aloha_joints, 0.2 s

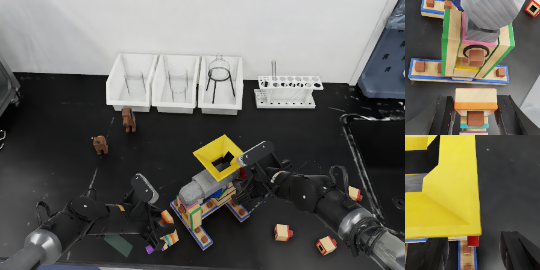R joints 27 96 -66 22 25 -27, 383 -63 161, 56 43 -71, 63 -77 3, 39. L joints -9 85 -42 -61 41 80, 286 128 110, 32 -63 -71, -76 -62 20, 31. Camera -1 24 766, 65 3 -76, 5 -100 0
[-0.157, 1.490, -0.726, -1.058, 0.724, 1.405, 0.32, 0.467, 1.680, -1.156, 0.381, 0.430, -0.476, 0.40]

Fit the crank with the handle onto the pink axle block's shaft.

[-0.162, 1.496, -0.732, -1.067, 0.688, 1.405, 0.00, 0.467, 1.677, -1.160, 0.377, 0.430, -0.472, 0.40]
